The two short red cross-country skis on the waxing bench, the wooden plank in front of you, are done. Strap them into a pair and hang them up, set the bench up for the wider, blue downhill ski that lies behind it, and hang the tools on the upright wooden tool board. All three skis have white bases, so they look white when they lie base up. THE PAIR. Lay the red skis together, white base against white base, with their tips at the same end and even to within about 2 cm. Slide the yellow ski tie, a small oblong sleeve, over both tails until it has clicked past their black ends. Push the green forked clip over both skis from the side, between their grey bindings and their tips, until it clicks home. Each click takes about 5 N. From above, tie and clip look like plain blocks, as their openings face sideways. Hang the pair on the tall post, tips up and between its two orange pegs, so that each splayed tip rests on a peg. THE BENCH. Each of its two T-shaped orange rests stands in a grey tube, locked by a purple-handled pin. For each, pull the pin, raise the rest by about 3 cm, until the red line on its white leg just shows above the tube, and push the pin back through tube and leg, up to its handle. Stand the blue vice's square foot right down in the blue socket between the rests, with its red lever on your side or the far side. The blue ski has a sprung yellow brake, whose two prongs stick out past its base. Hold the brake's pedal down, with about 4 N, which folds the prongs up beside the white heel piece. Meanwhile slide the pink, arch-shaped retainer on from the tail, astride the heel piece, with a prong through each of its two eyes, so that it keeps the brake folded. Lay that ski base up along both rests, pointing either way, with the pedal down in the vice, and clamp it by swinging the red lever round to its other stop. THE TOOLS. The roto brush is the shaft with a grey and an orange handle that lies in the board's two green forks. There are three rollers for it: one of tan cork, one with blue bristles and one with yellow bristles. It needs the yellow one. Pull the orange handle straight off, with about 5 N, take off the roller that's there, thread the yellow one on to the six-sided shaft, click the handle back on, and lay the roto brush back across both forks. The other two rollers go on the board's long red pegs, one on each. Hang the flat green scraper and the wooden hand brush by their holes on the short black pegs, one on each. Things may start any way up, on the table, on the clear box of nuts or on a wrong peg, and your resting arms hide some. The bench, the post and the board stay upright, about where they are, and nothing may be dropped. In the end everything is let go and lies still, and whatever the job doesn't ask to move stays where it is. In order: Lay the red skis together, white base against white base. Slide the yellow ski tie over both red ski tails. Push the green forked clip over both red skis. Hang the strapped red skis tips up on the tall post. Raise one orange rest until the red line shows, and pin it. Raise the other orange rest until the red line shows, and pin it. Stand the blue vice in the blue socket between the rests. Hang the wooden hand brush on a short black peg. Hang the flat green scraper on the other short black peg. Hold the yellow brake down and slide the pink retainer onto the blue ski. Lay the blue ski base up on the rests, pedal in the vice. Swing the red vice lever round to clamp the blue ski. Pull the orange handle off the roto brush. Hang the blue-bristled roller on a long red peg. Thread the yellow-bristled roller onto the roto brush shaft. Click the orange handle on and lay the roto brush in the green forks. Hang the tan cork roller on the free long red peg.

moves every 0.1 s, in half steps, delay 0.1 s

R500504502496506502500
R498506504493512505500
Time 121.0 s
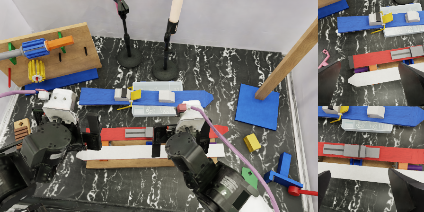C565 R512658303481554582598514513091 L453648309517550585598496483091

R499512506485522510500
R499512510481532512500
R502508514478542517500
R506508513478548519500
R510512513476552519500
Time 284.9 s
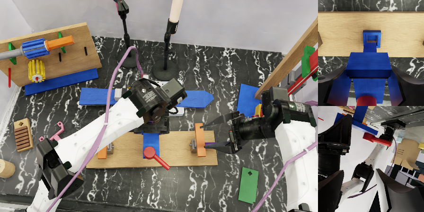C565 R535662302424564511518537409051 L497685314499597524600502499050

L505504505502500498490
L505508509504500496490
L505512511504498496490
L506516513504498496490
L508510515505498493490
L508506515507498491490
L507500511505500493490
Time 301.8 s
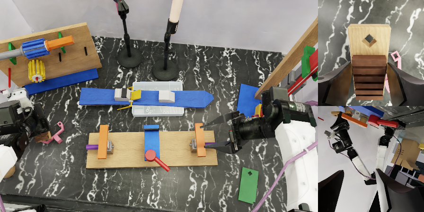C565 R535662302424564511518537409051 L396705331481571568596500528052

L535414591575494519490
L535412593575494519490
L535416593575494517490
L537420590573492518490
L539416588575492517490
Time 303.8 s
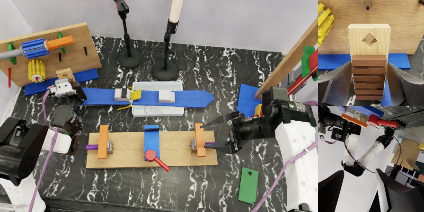C565 R535662302424564511518537409051 L419696367473497596596503527052

L494452521516500502490
L496450519516500502490
L496450519516500502490
L496452517516500502490
L496452517516500500490
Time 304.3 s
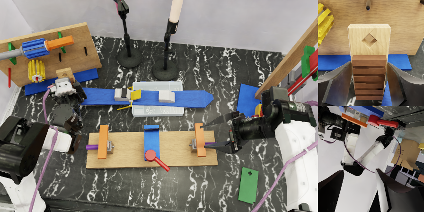C565 R535662302424564511518537409051 L419696368473496596596504527052

L496456515514500500490
L497468508510500501490
L498480504506502501490
L502488500
L502492500
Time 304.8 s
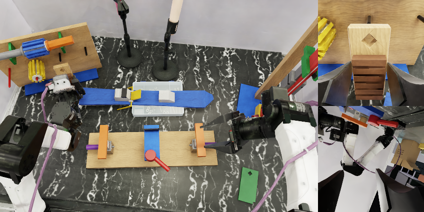C565 R535662302424564511518537409051 L418691370473491596596503527052

L500494500
L500494498
L500496498
L500496498
L500496498
L500496498
L500496498
hold
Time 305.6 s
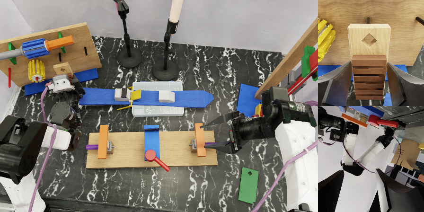C565 R535662302424564511518537409051 L419690370474490596596503527052

hold
L500504498
L500506498
L500506498
L500506498
L500506498
L495506507
L492506515498500498490
L492506515
L492504521
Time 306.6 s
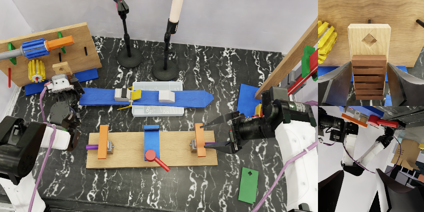C565 R535662302424564511518537409051 L418690370473490596596502527052

L497502525
L499502526
L499506526
L499514526
L501518524
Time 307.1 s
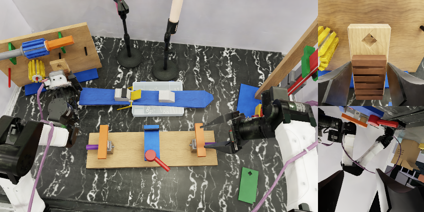C565 R535662302424564511518537409051 L416688373473489596596502528052

L502522520
L504528514
L503530512
L503530512
L503528510
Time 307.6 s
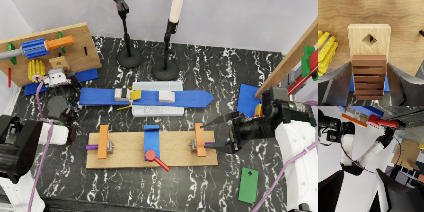C565 R535662302424564511518537409051 L416688374473488596596501527052

L501516506
L500504502
L498494502
L500494500
L500494500
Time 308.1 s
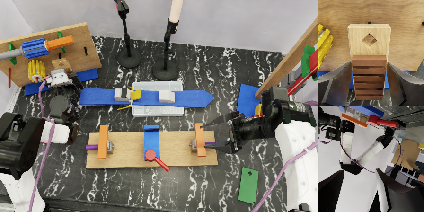C565 R535662302424564511518537409051 L416691375474491596596502527052

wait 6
L500494500504500498490
L500492500
L500492500
L500492500
L500492500
L498492500
L498492500
L498494498
L500494500
L498496500
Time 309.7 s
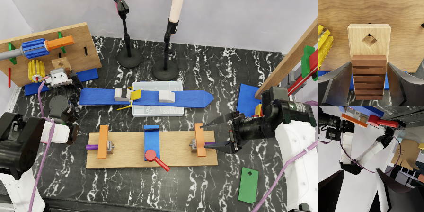C565 R535662302424564511518537409051 L416691375474490596596501526052

L498498498
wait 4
L500502504
L499502510
L497502512
L496504519
L498510520
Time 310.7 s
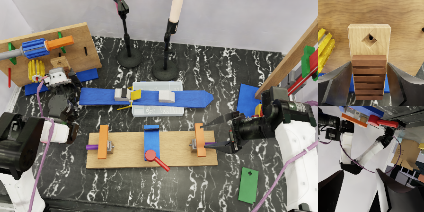C565 R535662302424564511518537409051 L416689376473489596596500527052

L497512525
L495514523
L500500500500500500490
L500500500
hold
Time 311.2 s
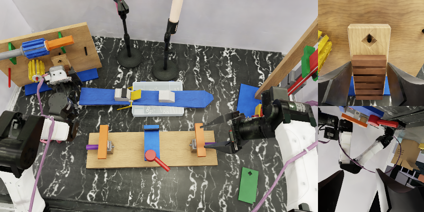C565 R535662302424564511518537409051 L416690378474489596597500526052

hold
L498502502
L497502508
L495502513
L494504519
L493504525
L491504527
L491504527
L493504527
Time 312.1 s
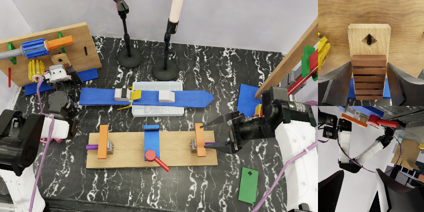C565 R535662302424564511518537409051 L415690380474489596597500526052

L491504527
L493502523
L496502517
L497500510
L497500510
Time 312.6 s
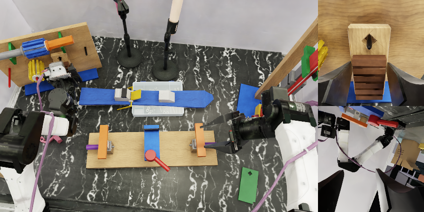C565 R535662302424564511518537409051 L415691382474489596597500526052

L497500510
L497500510
L497500508
L498500504
hold
hold
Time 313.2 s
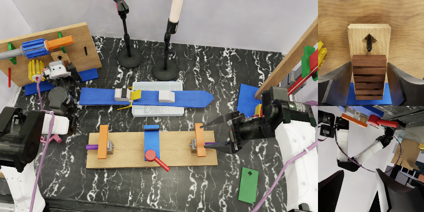C565 R535662302424564511518537409051 L414691384474489596597500526052

hold
R509508493501496494533 L500498500500500500524
R518516486503490490533 L500498500500500500524
R535530472506482479524 L500500500500500500523
R550542460509474473500 L502510496
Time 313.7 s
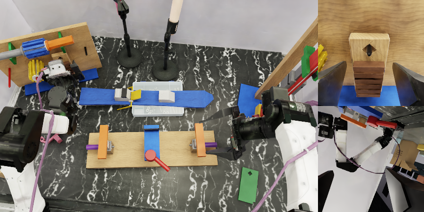C565 R536663301425565511520538410083 L414689384474487596596499526074

R560554449510466465500 L504518485494500501500
R567560440511460460500 L506520479494500501500
R549548450506466469500 L506520479494500501500
R552550446504464467500 L509524459492500501500
R555554439504462465500 L513526440492500501500
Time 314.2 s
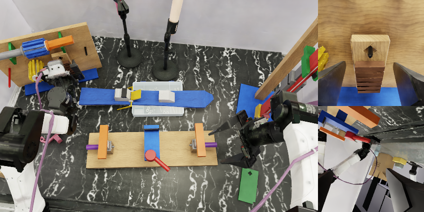C565 R545670296436577506540539417084 L414689384474486595596498526075

R546546448503470471500 L514522444492500501500
R554548443504468469500 L520504443
R558546441508464465500 L522486445
R547536450507470471500 L517484452
R554538449510466467500 L512486466
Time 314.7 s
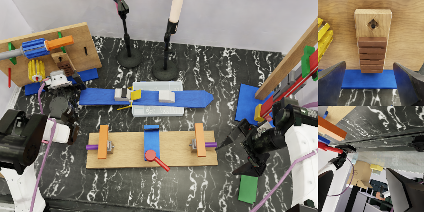C565 R553678288449586497558532426084 L415694375474490596596500526075

R561542451514464464500 L508486481
R551536458512470468500 L504488483
R559540457514466466500 L504490485
R566544460516462462500 L505490491
R554538465512470468500 L502494496
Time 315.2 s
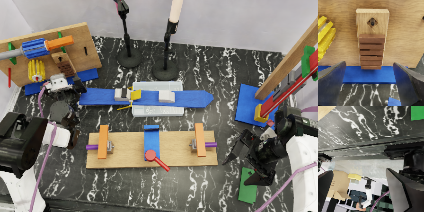C565 R561685280464593494574525438084 L416693372473489596596499527075

R562540463512468466500
R568544464516464462500
R559536469512470468500
R561538467512468464500
R563536472514468464500
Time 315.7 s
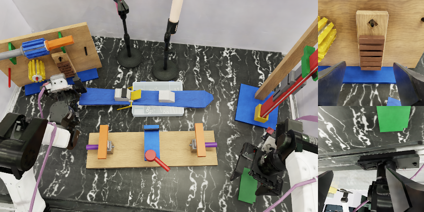C565 R569692272479598495586516452084 L417692372473489596596500527075

R559538471510470467500
R552536478509474471500
R545534489509478475500
R539536491508482479500
R535532492506484483500
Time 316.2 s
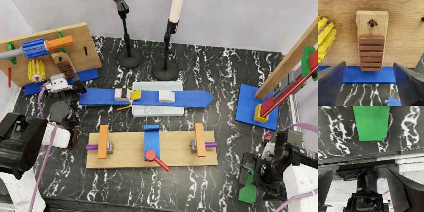C565 R575699267492600497593506465084 L417692372473489596596500527075

R530522498506488485500
R524520501507490487500
R518518502505492487500
R516520500503494490500
R516520500503496490500
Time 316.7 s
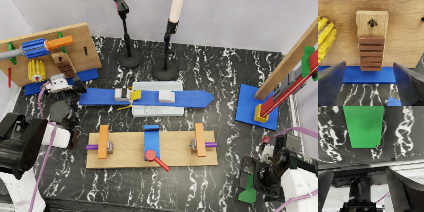C565 R578703266496600499595504469084 L417692372473489596596500527075

R516520500503496492500
R514516498501496492500
R512510499501496492500
R512506499501496492500
R512506497501496492500
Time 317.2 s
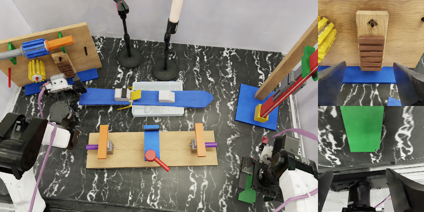C565 R578705267496600500595503469084 L417692372473489596596500527075

R512506497499496492500
R511506495499496492500
R512504497499498494500
R508502499
R506500499
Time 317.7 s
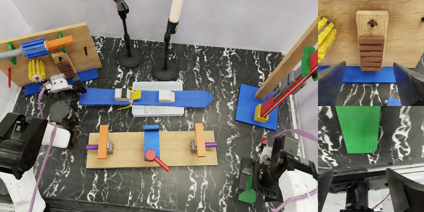C565 R579706266499600499595501470084 L417692372473489596596500527075

hold
hold
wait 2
R498508500
R500520500
R500536502
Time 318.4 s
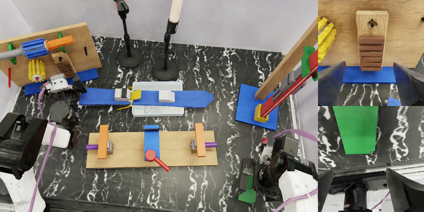C565 R580707266500600500596500470084 L417692372474489596596500527075

R502546504
R503540506
R503538508
R503532510
R503532508
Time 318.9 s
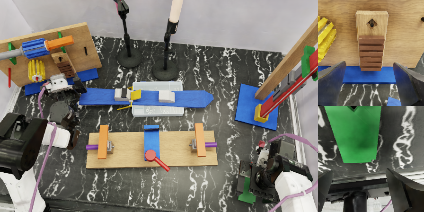C565 R580713265500600500595500470084 L417692372474489596596500527075

R501530506
R501526506
R501526506
R500524504
R500524502
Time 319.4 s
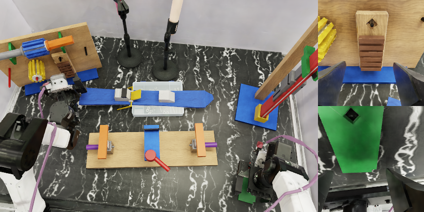C565 R580717266500600501595500470084 L417692372474489596596500527075

R500518502
R498512502
R498508502
R498508500
R498508498
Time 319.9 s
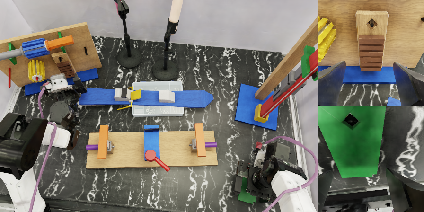C565 R580719266500600501595500470084 L417692372474489596596500527075

R498506498
R498506496
hold
hold
hold
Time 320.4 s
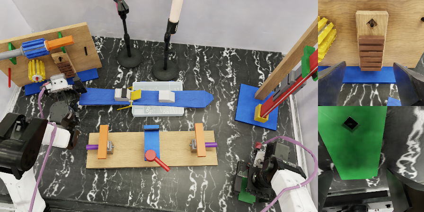C565 R580720266500600500595500470084 L417692372474489596596500527075

hold
R498500500500502500460
R498500500500502500460
R498500500500502500460
R500500500500502500460
R500500500500502500460
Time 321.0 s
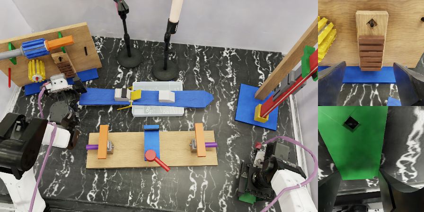C565 R580720266500600500595500470057 L417692372474489596596500527075

R500500500500502500460
R498480500 L505496493500504496509
R498462500 L510492485497510492509
R484436500501498506490 L519482472494520485506
R470414502503496512490 L526468463491530479500
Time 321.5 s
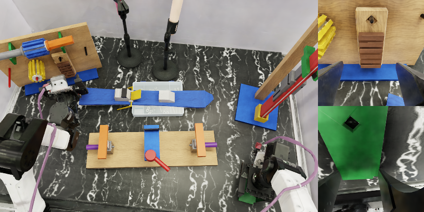C565 R580719266499600499595500470057 L417692370476490597597499524083

R449408508509492521490 L530472462487534475500
R426412507507490529490 L530496462477534477500
R416424502506488534490 L528530466467532480500
R410428506506490538490 L532552466462534482500
R409426515508490537490 L532556464460534483500
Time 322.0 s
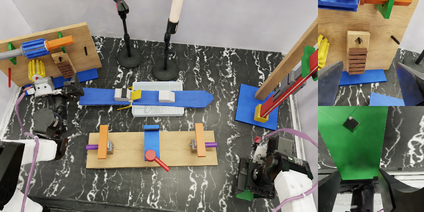C565 R572706268489599503596511475057 L422677363492485599599484505083

R412424522513492539490 L530552464460534483500
R411424531515490539490 L532546462461534480500
R411424535517492538490 L532544460461534480500
R412424537517490538490 L531550458459534481500
R410424543517490538490 L531552456457534481500
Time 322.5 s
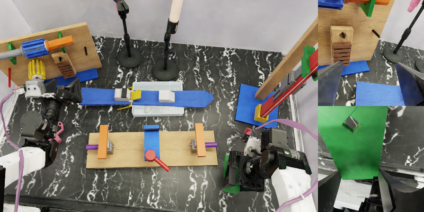C565 R559696273471595508594530483057 L427673356510490599596474487083

R411426545517490540490 L531552454457534481500
R411430547515490541490 L531552452457534481500
R409434549513490541490 L531552452457534481500
R407436551515488541490 L531550452457534481500
R404434556517488542490 L532550450457534479500
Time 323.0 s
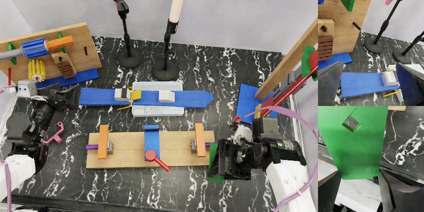C565 R545687280453587512587548491057 L431669349529495596589464471083

R402436558519486542490 L532546450457534479500
R400436560519486542490 L532544448459534479500
R398438560519486542490 L530542448459532479500
R423448547516490534490 L524546461462524482500
R421448544516490534490 L524542461462524482500
